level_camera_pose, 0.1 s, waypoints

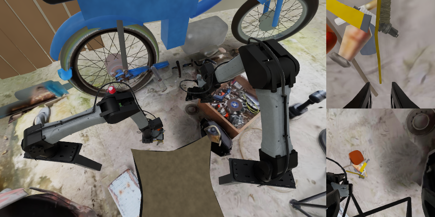R 155 709 462, -35 93 13, 94 35 6, 93. L -124 957 316, 0 100 -1, 1 -1 -100, 25. Camera 1030, -3 87 50, 100 3 0
R539677365465593513594535506093 L469739329500600499501499400025

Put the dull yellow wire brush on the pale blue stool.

R539677365465593513594535506092 L468743329500600500501500400024
